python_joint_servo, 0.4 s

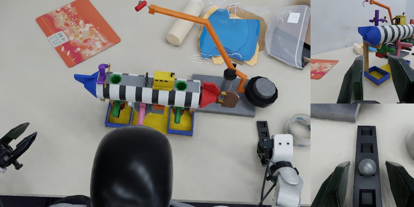R joints 2 -37 -23 3 31 25 25, 281 -335 16, 86 4 -51, 4 -100 -1, 41. L joints 8 47 40 7 -61 0 -77, 224 275 190, 69 -69 21, -70 -71 0, 28. Camera -101 -28 893, 50 1 -87, 3 -100 0
right.servo_j([0.040, -0.647, -0.404, 0.053, 0.543, 0.431, 0.438])
right.gripper.move(0.041)
left.servo_j([0.147, 0.822, 0.693, 0.117, -1.060, 0.002, -1.353])
left.gripper.move(0.028)

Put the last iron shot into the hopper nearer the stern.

right.servo_j([0.036, -0.647, -0.403, 0.059, 0.542, 0.420, 0.437])
right.gripper.move(0.036)
